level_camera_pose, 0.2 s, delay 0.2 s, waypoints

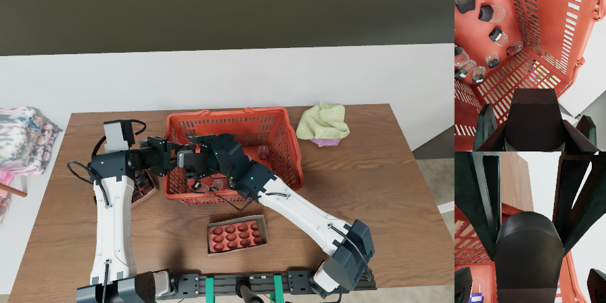R -109 615 321, -76 40 51, 9 -71 70, 82. L -138 605 313, 62 61 49, 7 -66 75, 36. Camera 916, 0 89 46, 100 0 0
R473654330424540551509429570082 L465651328562561549507434575036

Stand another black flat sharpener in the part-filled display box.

R476654329424541551509430570083 L463650327562561548506434575025
